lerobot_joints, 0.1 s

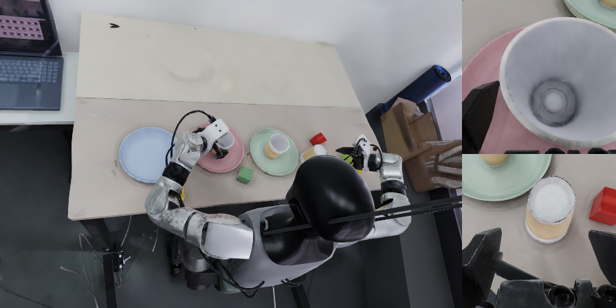R joints -3 -84 -3 27 46 10 74, 251 -333 108, 49 51 -71, 69 -72 -4, 70. L joints -39 42 -23 -3 -26 45 -42, 337 50 50, 38 -71 -59, -88 -48 2, 82. Camera -80 304 806, 42 -32 -85, -14 -95 29
{"right_j1.pos": -2.9, "right_j2.pos": -83.7, "right_j3.pos": -3.3, "right_j4.pos": 26.9, "right_j5.pos": 46.0, "right_j6.pos": 9.6, "right_j7.pos": 74.5, "right_grip.pos": 85, "left_j1.pos": -39.3, "left_j2.pos": 42.0, "left_j3.pos": -23.1, "left_j4.pos": -3.4, "left_j5.pos": -25.8, "left_j6.pos": 45.0, "left_j7.pos": -42.0, "left_grip.pos": 99}

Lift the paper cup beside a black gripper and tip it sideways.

{"right_j1.pos": -4.0, "right_j2.pos": -84.1, "right_j3.pos": -4.1, "right_j4.pos": 27.9, "right_j5.pos": 46.3, "right_j6.pos": 9.5, "right_j7.pos": 74.5, "right_grip.pos": 85, "left_j1.pos": -38.9, "left_j2.pos": 42.6, "left_j3.pos": -22.7, "left_j4.pos": -4.0, "left_j5.pos": -26.2, "left_j6.pos": 45.1, "left_j7.pos": -42.2, "left_grip.pos": 99}
